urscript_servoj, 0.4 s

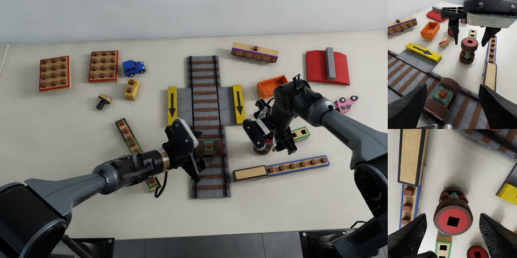R joints 21 104 -66 0 58 -93, 304 -185 78, 0 0 -100, 91 41 1, 75. L joints -37 95 -33 44 -31 -29, 262 -1 121, 42 -76 -49, -88 -48 0, 75. Camera -25 34 827, 43 -1 -90, -3 -100 0
servoj([0.3702, 1.8111, -1.1550, -0.0017, 1.0154, -1.6250]) # right
rq_move(62) # right
servoj([-0.6503, 1.6537, -0.5825, 0.7621, -0.5462, -0.5005]) # left
rq_move(63) # left

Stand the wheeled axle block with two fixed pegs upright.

servoj([0.3549, 1.6563, -1.1971, 0.0083, 1.1412, -1.4893]) # right
rq_move(61) # right
rq_move(62) # left
